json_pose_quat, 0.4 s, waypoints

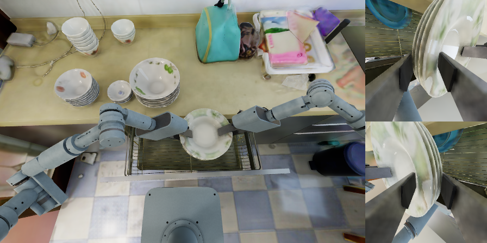R 492 -170 50, -5 60 -80, 7 -79 -60, 41. L 480 -11 51, 4 -60 -80, 6 -80 60, 41. Base. Head 0 68. Camera 304 0 642, 37 0 -93, 0 -100 0
{"right": {"position": [0.492, -0.170, 0.050], "rotation": [0.318, -0.947, -0.040, 0.013], "gripper": 0.041}, "left": {"position": [0.480, -0.011, 0.051], "rotation": [0.316, 0.948, 0.038, 0.010], "gripper": 0.041}, "base": [0.000, 0.000, 0.000], "head": [0.000, 1.189]}

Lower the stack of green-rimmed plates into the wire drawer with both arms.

{"right": {"position": [0.479, -0.178, -0.108], "rotation": [0.317, -0.947, -0.044, 0.016], "gripper": 0.034}, "left": {"position": [0.466, -0.019, -0.106], "rotation": [0.316, 0.948, 0.042, 0.010], "gripper": 0.034}}
